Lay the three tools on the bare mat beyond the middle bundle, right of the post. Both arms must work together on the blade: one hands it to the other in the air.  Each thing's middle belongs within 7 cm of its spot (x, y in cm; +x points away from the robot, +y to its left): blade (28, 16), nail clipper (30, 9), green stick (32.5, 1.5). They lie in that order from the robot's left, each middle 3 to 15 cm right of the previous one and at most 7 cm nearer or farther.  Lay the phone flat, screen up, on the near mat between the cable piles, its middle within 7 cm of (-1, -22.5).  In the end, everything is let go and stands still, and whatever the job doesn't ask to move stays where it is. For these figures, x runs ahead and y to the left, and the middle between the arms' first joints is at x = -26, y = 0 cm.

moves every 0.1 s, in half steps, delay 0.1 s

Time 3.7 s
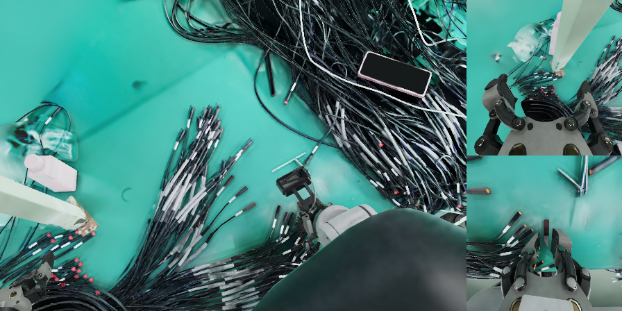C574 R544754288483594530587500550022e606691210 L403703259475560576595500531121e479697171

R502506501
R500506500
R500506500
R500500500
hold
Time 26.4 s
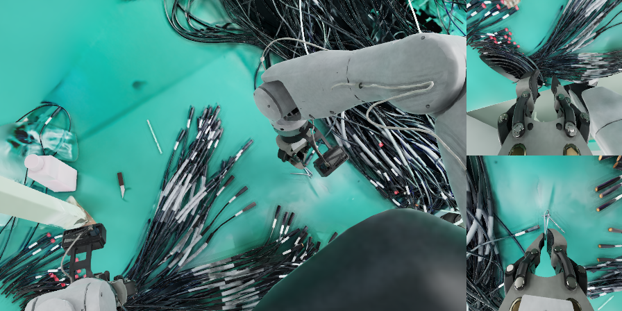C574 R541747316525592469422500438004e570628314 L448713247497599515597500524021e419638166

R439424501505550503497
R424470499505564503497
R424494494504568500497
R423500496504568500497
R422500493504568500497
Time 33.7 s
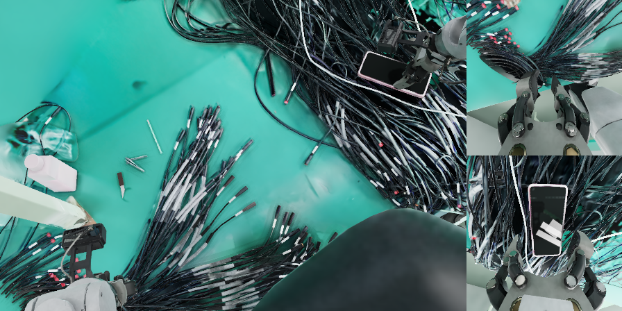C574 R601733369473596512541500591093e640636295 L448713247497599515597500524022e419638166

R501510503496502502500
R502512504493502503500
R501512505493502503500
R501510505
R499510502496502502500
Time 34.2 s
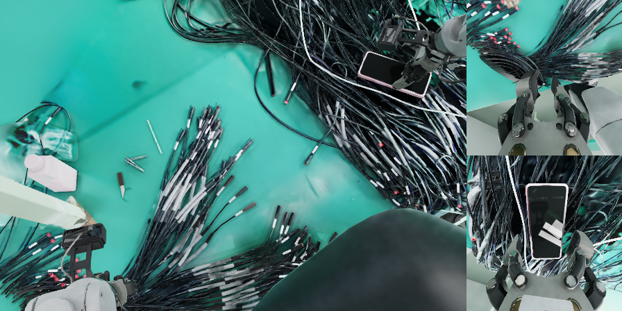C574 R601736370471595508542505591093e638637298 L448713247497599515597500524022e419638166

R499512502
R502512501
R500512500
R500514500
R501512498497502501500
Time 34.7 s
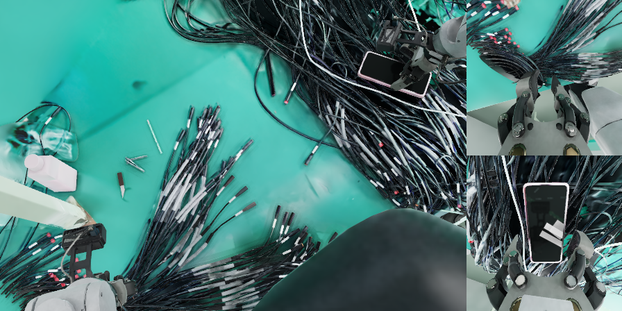C574 R601738370470595507542506590093e636638299 L448713247497599515597500524022e419638166

R503512499
R503512499
R501510498
R500508500
R500506500
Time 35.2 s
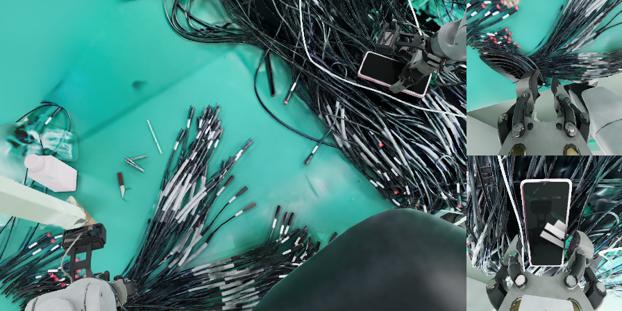C574 R602741370470595506543508590093e635639300 L448713247497599515597500524022e419638166

R500504500
hold
R502500501500500500460
R502498501500500500460
R500498500500500500460
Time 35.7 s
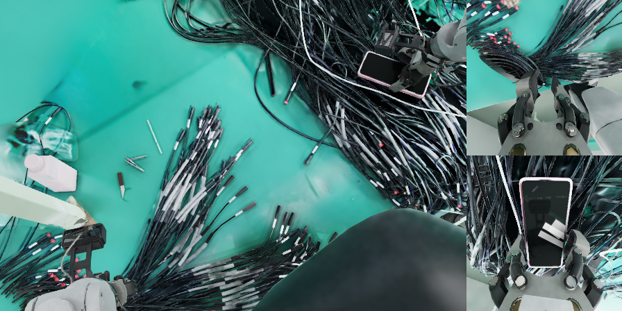C574 R602742370470595506543507590081e634640300 L448713247497599515597500524022e419638166

R500498500500500500460
R500498500500500500460
R499498502500500500460
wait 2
R500470500
R498440499
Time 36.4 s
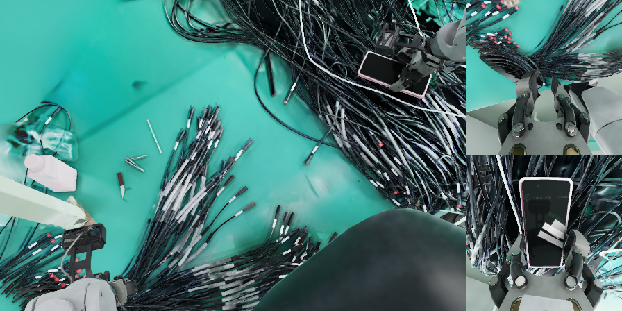C574 R602741369471595506542508590081e636639299 L448713247497599515597500524022e419638166

R477414477505500503490
R460404450507498504490
R439438415506496506490
R432478396506496506490
R428502378504494505490
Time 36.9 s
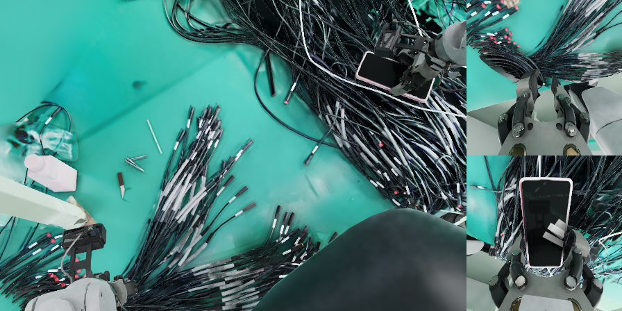C574 R593725357470595509542505591081e647634288 L448713247497599515597500524022e419638166

R430504379505494503490
R428506378503492502490
R427506377503492502490
R427506377505494503490e508482486
R428506375504494505490e501484498
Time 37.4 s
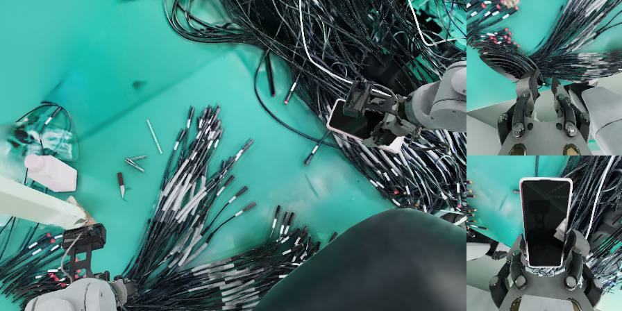C574 R577726331468594512538501592081e653633278 L448713247497599515597500524022e419638166

R432514376502492501490
R433518378502492501490
R443536405501492503490
R460556427499494502490
R477574456
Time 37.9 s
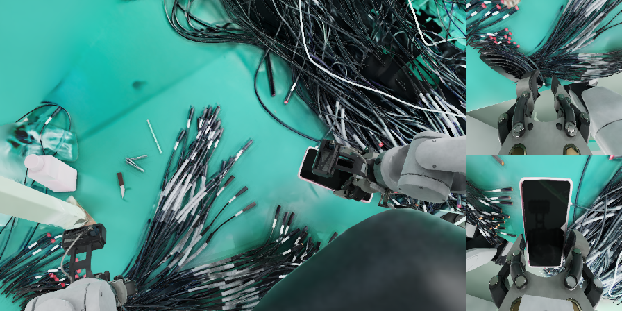C574 R560731303465592516535497594081e650634283 L448713247497599515597500524022e419638166

R485582470
R494578483
R496570484
R499552490
R500538493
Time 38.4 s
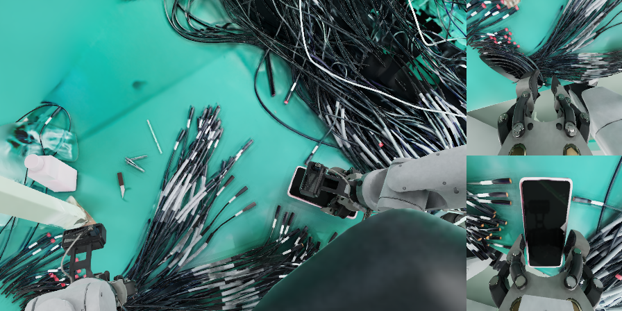C574 R557749298465592515534498594080e641641294 L448713247497599515597500524022e419638166

R499528497
R499526497
R499516497
R499506497e503508495
Re506506494
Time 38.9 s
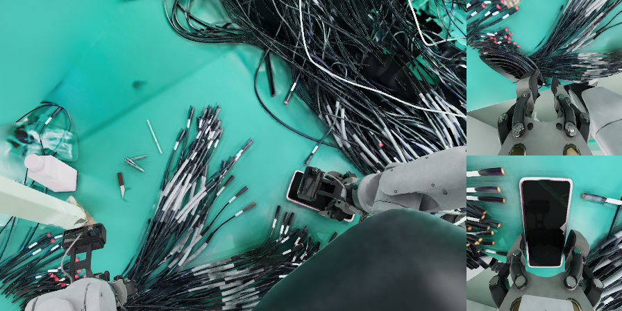C574 R557755297465593515533498594080e638644296 L448713247497599515597500524022e419638166

hold
hold
hold
hold
hold
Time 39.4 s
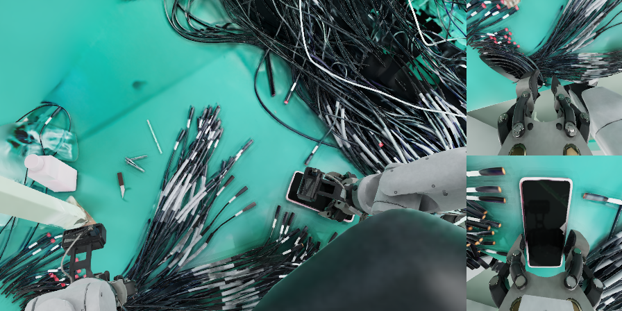C574 R557755297465593515533498594080e638645295 L448713247497599515597500524022e419638166

hold
hold
R500500500500500500514
R500500500500500500511
R500500500500500500509
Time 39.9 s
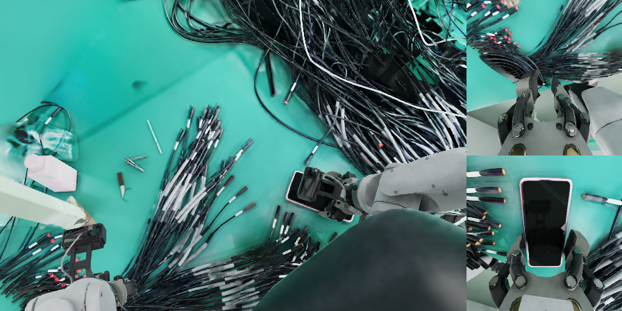C574 R557755297465592515533498594085e639645295 L448713247497599515597500524022e419638166

hold
R503476499
R503454499
R503428507
R509414512
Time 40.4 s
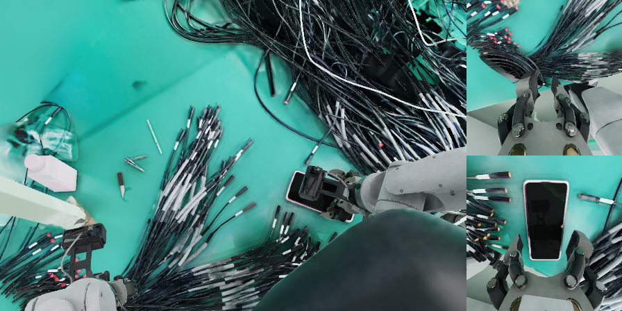C574 R557749296465593514533498594090e642642293 L448713247497599515597500524022e419638166

R513408517
R517406519
R513430517
R508450514
R504476505
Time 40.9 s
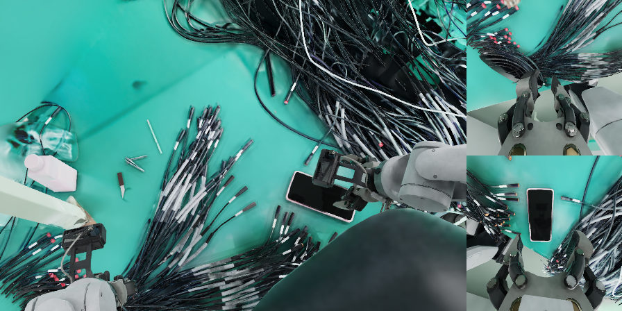C574 R561729299465593514533498594090e651632282 L448713247497599515597500524022e419638166

R501490503
hold
hold
hold
hold
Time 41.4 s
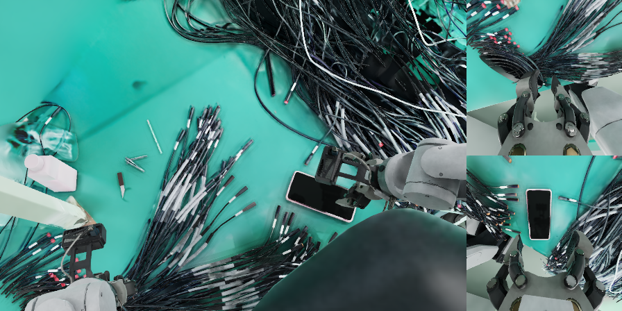C574 R561727300465592515533498594090e652631280 L448713247497599515597500524022e419638166

hold
hold
hold
hold
hold
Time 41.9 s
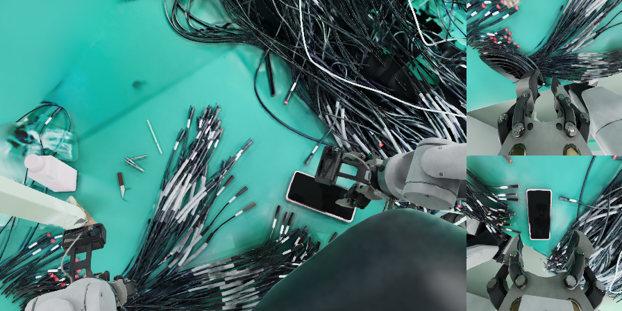C574 R561727300465592515533498594090e652631280 L448713247497599515597500524022e419638166

hold
hold
hold
hold
hold
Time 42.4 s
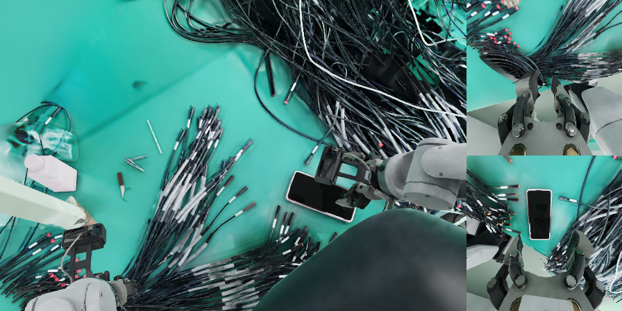C574 R561727300465592515533498594090e652631280 L448713247497599515597500524022e419638166

done
